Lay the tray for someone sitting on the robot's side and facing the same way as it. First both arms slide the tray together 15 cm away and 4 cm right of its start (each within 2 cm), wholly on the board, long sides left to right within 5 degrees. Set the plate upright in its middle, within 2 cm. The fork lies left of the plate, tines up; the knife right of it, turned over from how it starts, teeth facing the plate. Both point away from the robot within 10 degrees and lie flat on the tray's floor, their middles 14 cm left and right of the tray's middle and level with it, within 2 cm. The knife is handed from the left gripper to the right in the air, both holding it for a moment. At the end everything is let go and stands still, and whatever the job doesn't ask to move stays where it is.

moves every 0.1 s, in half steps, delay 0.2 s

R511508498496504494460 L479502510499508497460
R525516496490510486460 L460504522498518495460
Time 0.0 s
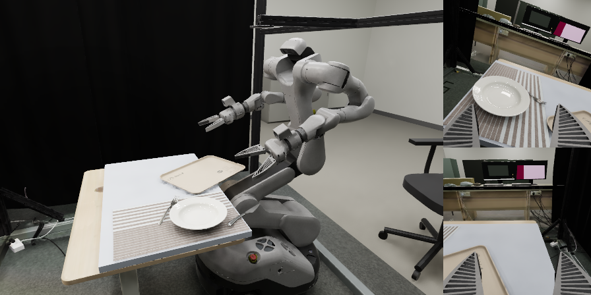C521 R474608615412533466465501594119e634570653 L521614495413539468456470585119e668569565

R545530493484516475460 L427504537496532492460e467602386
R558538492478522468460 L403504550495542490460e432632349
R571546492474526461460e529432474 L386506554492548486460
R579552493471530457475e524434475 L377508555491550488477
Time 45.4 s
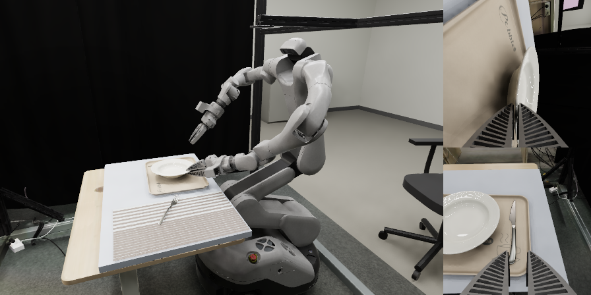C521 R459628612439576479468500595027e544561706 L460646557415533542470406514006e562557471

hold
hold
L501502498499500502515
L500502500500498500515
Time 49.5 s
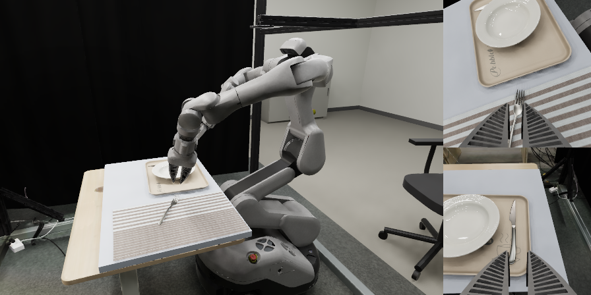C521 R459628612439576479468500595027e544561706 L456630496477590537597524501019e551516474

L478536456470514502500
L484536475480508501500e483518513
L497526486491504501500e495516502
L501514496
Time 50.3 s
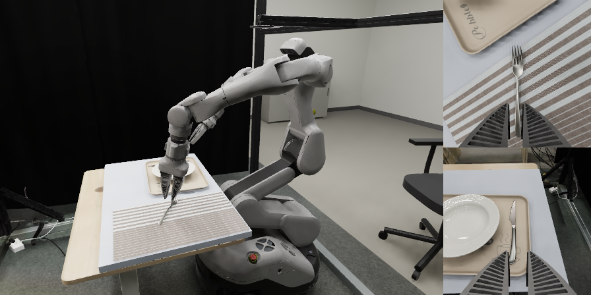C521 R459628612439576479468500595027e544561706 L451640483479597512595523480019e543517481

L494516504
L490534509500502500500
L491548512
L492552510
L493542506
L496532505
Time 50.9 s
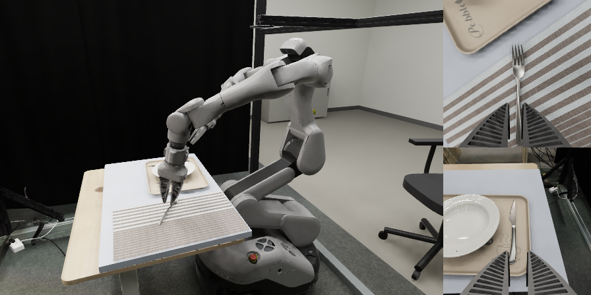C521 R459628612439576479468500595027e544561706 L449646484479597512595523480019e540521483

L497520503
L499514502
L497508501
L498506499
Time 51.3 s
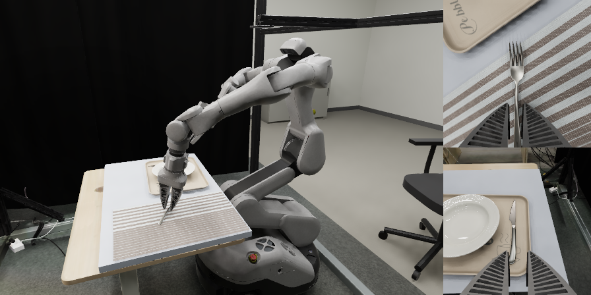C521 R459628612439576479468500595027e544561706 L449652484479597512595523480019e538526485

hold
hold
hold
L497498501
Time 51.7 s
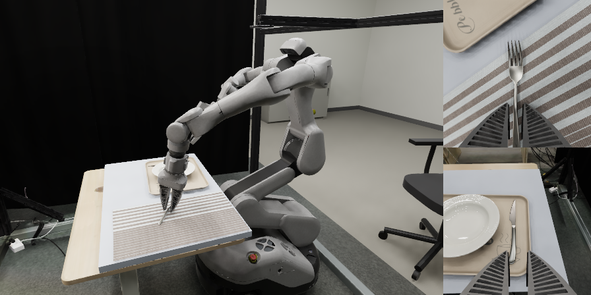C521 R459628612439576479468500595027e544561706 L449653484479597512595523480019e538526485

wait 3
L500498500500502500480
L500500500500502500480
L500500500500500500494
L500500500498500499494
L501500498498500499494
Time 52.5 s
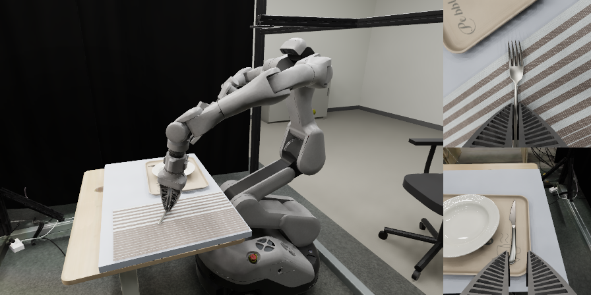C521 R459628612439576479468500595027e544561706 L449653485479597512595523479006e538526485

L501486496
L502472494
L505458493
L505450493
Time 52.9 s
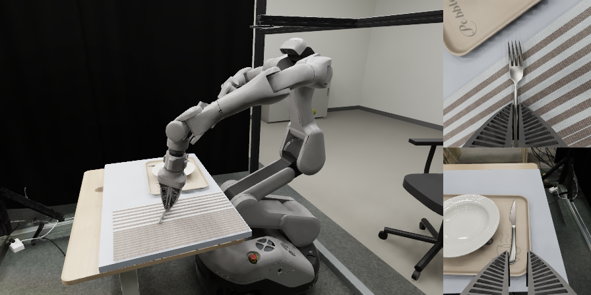C521 R459628612439576479468500595027e544561706 L448652485479597512595523478006e538525485

L504456495
L505466493
L504484495
L504496495
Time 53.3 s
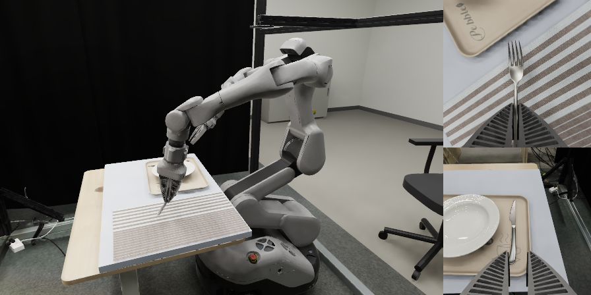C521 R459628612439576479468500595027e544561706 L449643485479597512595523478006e540520483

L503502497
L503502497
L505502498
L505502498
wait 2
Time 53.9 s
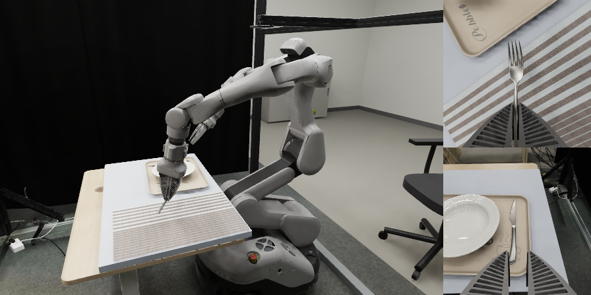C521 R459628612439576479468500595027e544561706 L449642484479597512595523478006e541519483

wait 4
L503496510504490500494
L506494517507478498494
L513490528509464499494
L514484537511454498494
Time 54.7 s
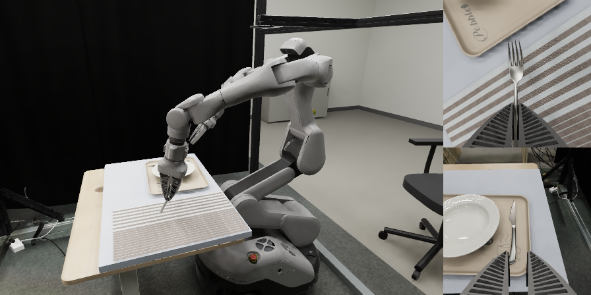C521 R459628612439576479468500595027e544561706 L450642485479597512596523481006e542519482

L516480542513446499494
L515478546513442499494
L519480547514440497494
L520480546514440497494e525506479
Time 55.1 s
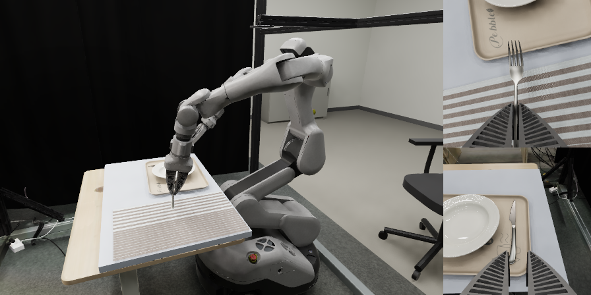C521 R459628612439576479468500595027e544561706 L454640494477596514596520519006e547514478

L520482544513440499494e523518479
L531496543515440495494
L528500540512440491494
L520502539510442491494
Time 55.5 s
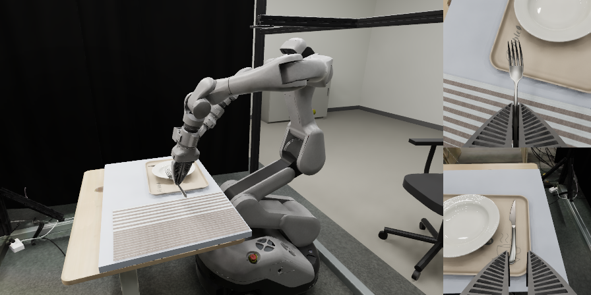C521 R459628612439576479468500595027e544561706 L456634504472595514579514560006e551514474

L515510540508446490494
L510514536506450489494
L504516536505454487494
L498514535503454486494e455496541
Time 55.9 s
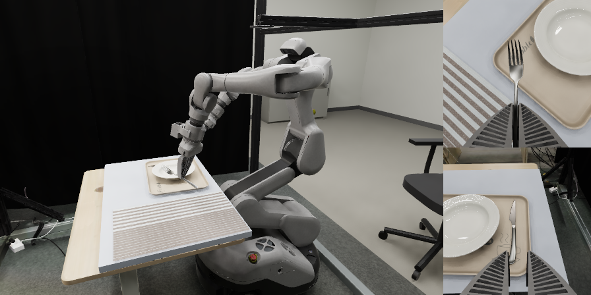C521 R459628612439576479468500595027e544561706 L459633513472595511549505587006e549520475

L486510538503450486494e450480550
L467494537502446490494
L466494541502442490494
L473502543502440488494
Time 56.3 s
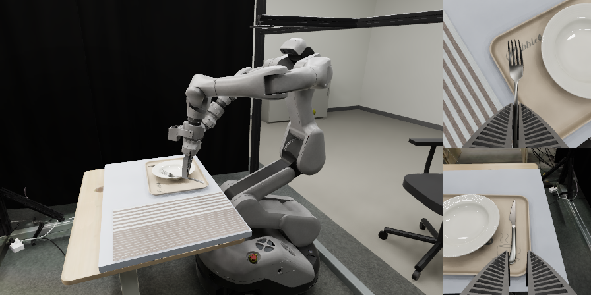C521 R459628612439576479468500595027e544561706 L461636521481598506516497599006e541522482

L476516542502444488494e461490560
L481528540502448488494e461490565
L479536522500470496494
L485550505497490501494
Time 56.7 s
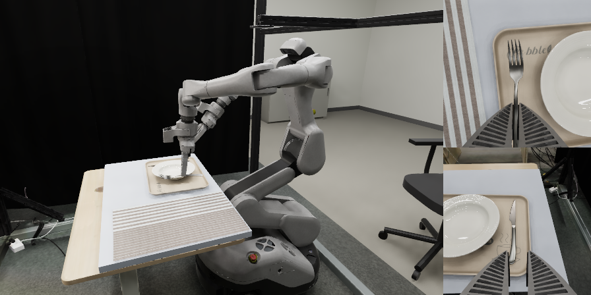C521 R459628612439576479468500595027e544561706 L458639530490599504476494597006e533521493

L496552500
L500544500
L498530499e492500516
L498520499e492492516
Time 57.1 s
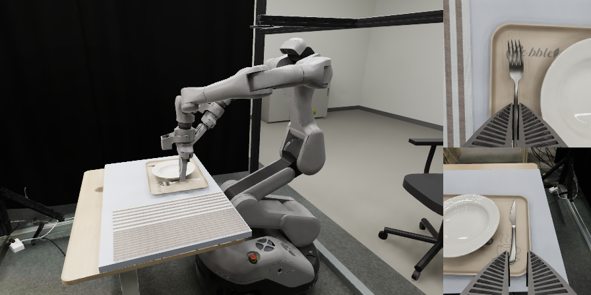C521 R459628612439576479468500595027e544561706 L456647532490600502468495595006e530523498

L489502502
L491502501
L494504500
L496504499
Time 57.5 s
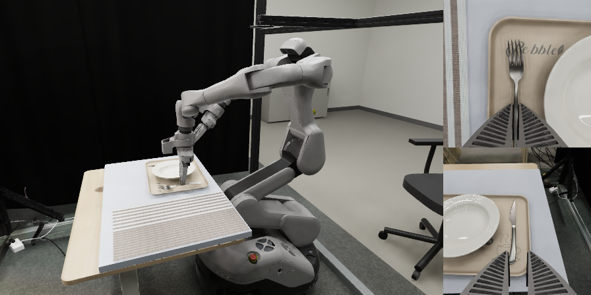C521 R459628612439576479468500595027e544561706 L457651532491600502468495595006e529524500

L496502499
hold
hold
hold
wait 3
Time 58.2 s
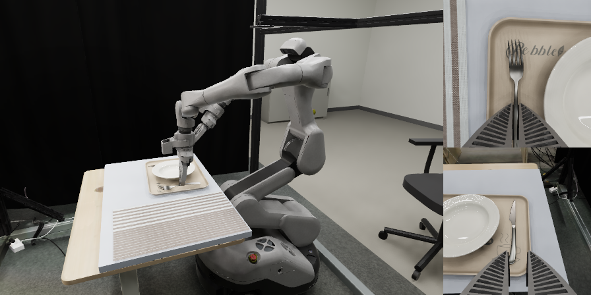C521 R459628612439576479468500595027e544561706 L456651532490600502468495594006e529524501

hold
L500500500500500500515
L500500500500500500515
L500500500500500500513
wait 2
